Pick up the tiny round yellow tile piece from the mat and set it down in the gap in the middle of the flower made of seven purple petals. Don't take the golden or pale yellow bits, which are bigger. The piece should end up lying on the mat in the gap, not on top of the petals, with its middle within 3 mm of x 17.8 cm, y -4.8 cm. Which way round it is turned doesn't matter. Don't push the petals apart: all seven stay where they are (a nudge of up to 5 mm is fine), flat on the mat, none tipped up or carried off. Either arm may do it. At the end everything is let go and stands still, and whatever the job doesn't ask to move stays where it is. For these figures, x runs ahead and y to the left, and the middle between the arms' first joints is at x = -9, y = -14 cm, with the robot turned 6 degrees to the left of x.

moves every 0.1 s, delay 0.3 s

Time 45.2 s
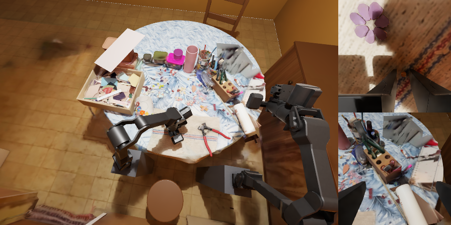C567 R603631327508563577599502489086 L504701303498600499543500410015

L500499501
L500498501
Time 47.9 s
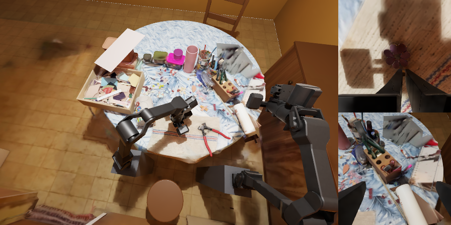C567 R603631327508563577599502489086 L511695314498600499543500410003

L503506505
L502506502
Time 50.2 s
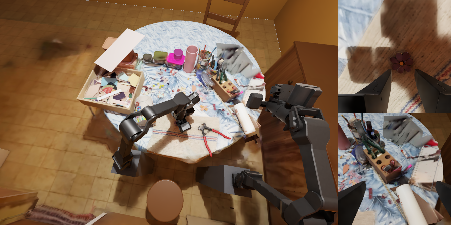C567 R603631327508563577599502489086 L513692317498600499543500410028

hold
hold
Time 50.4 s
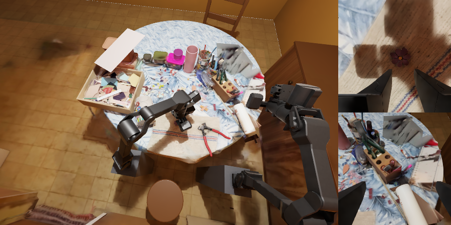C567 R603631327508563577599502489086 L513686317498600499543500410027

hold
hold
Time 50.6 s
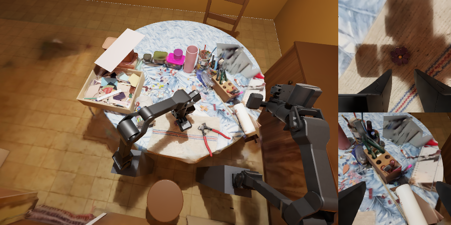C567 R603631327508563577599502489086 L513686317498600499543500410027

hold
hold
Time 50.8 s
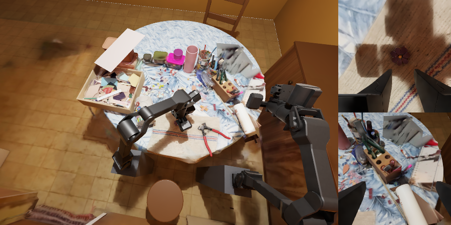C567 R603631327508563577599502489086 L513686317498600499543500410027

hold
hold
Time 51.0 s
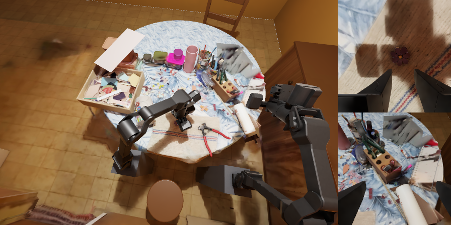C567 R603631327508563577599502489086 L513685317498600499543500410027

hold
hold
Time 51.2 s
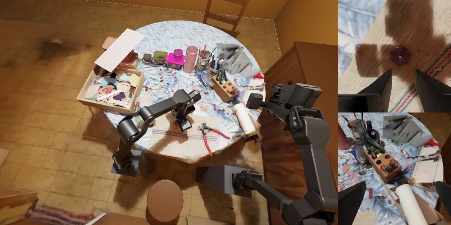C567 R603631327508563577599502489086 L513685317498600499543500410027

hold
hold
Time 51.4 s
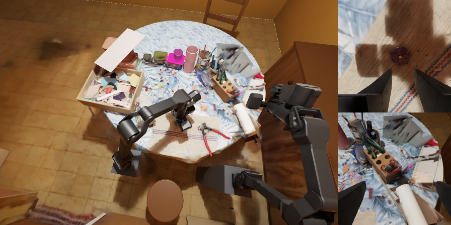C567 R603631327508563577599502489086 L513685317498600499543500410027

done
